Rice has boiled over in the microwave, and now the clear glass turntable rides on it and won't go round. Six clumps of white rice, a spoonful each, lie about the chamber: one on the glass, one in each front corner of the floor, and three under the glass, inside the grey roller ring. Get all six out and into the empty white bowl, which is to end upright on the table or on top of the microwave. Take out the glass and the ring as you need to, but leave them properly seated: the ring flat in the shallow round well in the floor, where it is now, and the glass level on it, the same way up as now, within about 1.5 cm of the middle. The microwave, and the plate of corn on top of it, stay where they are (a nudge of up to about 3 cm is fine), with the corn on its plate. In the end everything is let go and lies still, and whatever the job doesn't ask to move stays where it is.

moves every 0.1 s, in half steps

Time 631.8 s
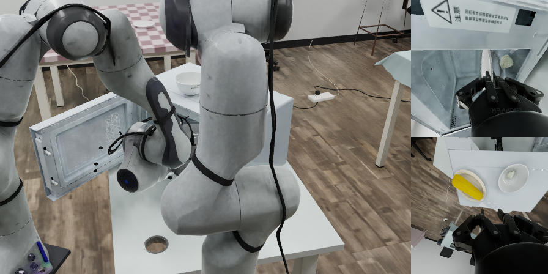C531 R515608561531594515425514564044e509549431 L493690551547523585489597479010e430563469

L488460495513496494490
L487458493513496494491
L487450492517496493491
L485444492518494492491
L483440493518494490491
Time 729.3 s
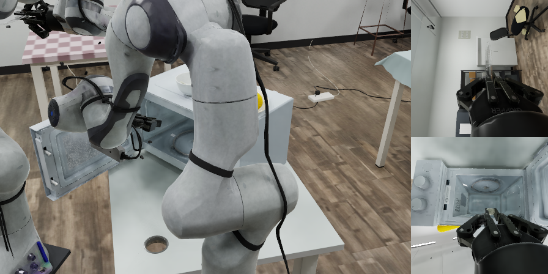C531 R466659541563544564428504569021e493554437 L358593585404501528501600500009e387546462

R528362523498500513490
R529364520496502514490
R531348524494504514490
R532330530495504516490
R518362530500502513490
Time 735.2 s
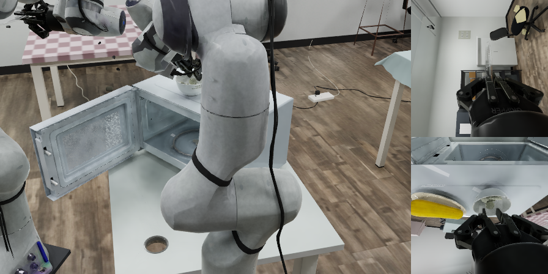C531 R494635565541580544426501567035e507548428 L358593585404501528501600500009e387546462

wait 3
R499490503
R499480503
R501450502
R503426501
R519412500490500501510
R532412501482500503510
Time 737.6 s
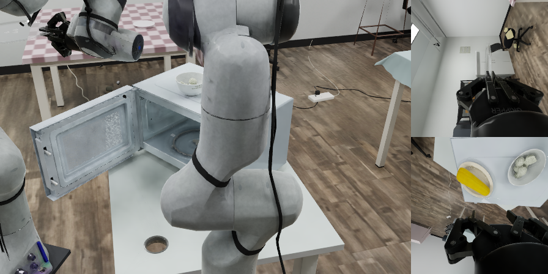C531 R524608560535592519428514567089e511548427 L382601570414502551501600497009e378545449

R491508524495496510500 L545508438504518501491
R491510524495496510500 L548510433504518499491
R495508523496496508500 L549512430504518499491
R498504520 L556516424503520497491
R498500513 L541508437505516496491
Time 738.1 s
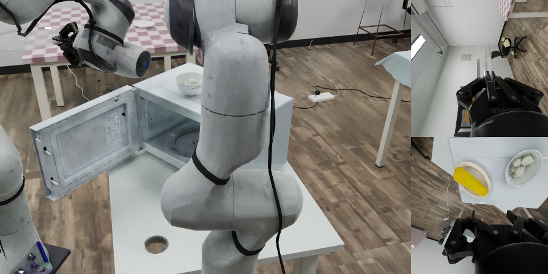C531 R524610563531593517426513566089e511549431 L394604560421502561500600497009e374545444

R495496504 L542508434506518498491
R495494497 L544510432503518497491
R496494493 L552514425503520497491
R498496494 L537508438503516497491
R500498494 L540508435504516499491
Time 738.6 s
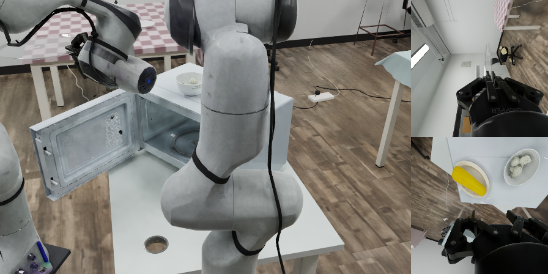C531 R523609564531594517426513566089e511549432 L405608551429502571500600497009e371546441

R502498493 L542510432504518499491
R502498493 L548512426504520499491
R502498493 L555514422506522498491
R500498494 L557514419505524496491
R500500494 L553514423505524496491
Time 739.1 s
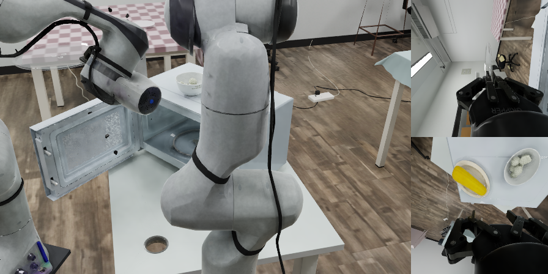C531 R523609564531594517426512566089e511549432 L418612541440502580500600497009e369546439

R500500494 L551514423503524497491
R500502494 L551514423503524497491
R500504494 L549514428503522497491
R501504496 L551516430503524497491
R499504498 L551518430503524497491
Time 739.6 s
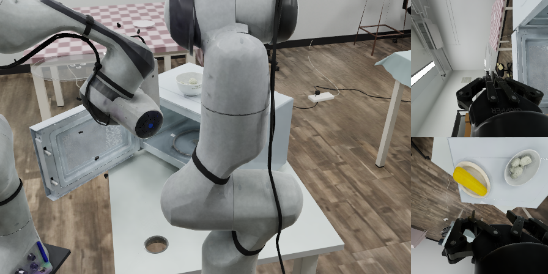C531 R523609563531594517426513566089e511549431 L431616528454502589500600498009e369547438

L549518435503524497491
L551522434503524497491
L555524435503524497491
L552524438501522497491
L556528438501524497491
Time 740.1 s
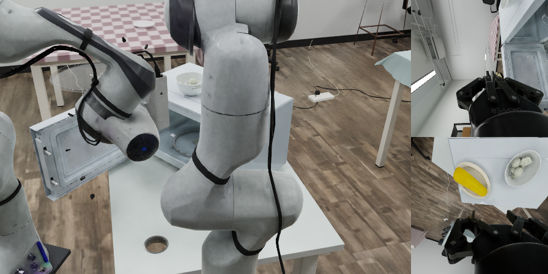C531 R523609563531594517426513566089e511549431 L443620517469502595500600498009e369547438

L558530438502524499491
L553530442502522499491
L553534442504522499491
L556536438502522499491
L550534447501520497491
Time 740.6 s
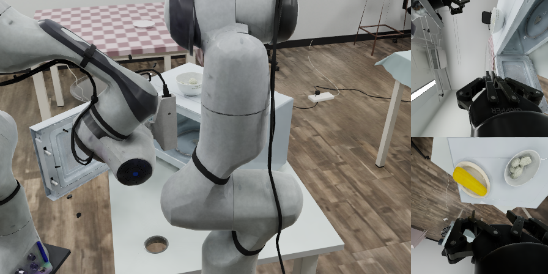C531 R523609563531593517425512566089e511549431 L453624507484502599500600498009e372546438

L543548451499518498491
L539562456497518497491
L526554469499512498491
L512566477497508499491
L500576487497506499491
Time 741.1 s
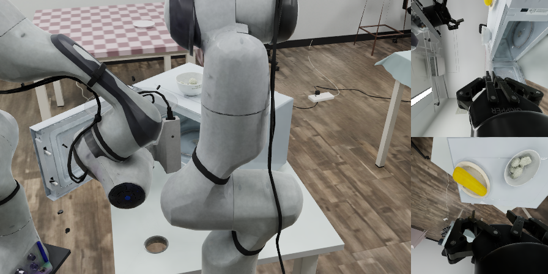C531 R523609563531593517426512566089e511549431 L461635500496505600500600495009e381545438

L495584491495506497491
L490592495496506499491
L487594498497508499491
L486590502499508498491
L497586518501508497491
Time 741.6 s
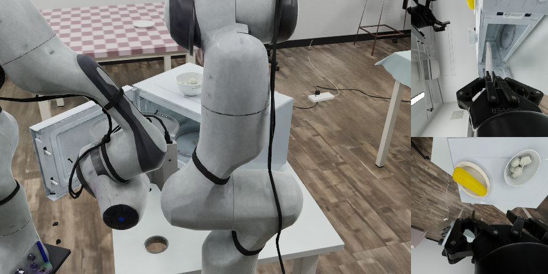C531 R523609563531593517426512566089e511549431 L460651498500510599500599490009e392546440

L508584531504506499491
L511568536
L522558550506500500491
L536548562510500499491
L543538570514498498491
